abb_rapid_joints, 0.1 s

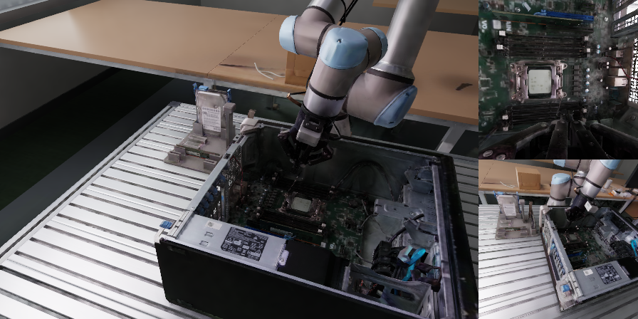R joints 70 -111 144 -125 -103 160, 293 -26 102, -5 -21 -98, 1 -98 21, 2. Camera 960 83 604, -76 -28 -59, -35 94 1
MoveAbsJ [69.8,-111.0,144.4,-125.4,-102.7,159.8], vmax, fine, tool0;
g_MoveTo 2.1;

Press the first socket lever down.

MoveAbsJ [72.5,-109.8,145.0,-126.5,-102.8,162.6], vmax, fine, tool0;
g_MoveTo 1.7;
